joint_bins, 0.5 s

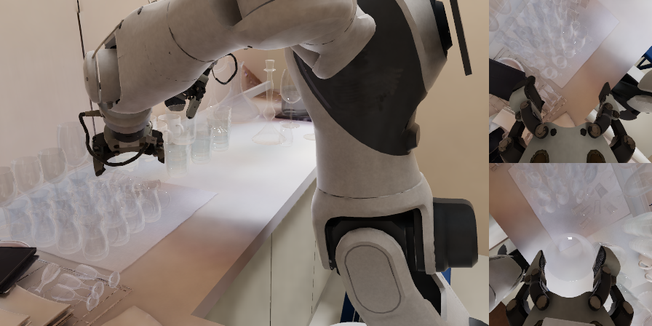R joints -137 64 140 -105 27 4 33, 432 -9 224, 25 43 -87, 86 -50 0, 93. L joints 40 16 -30 -126 11 -25 -24, 341 309 213, 43 -48 -76, -75 -66 0, 108. Camera -185 946 509, 39 -85 -35, -91 -41 -1

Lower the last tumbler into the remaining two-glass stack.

142 102 117 134 121 99 143 132 128 128 128 128 128 128 128 230
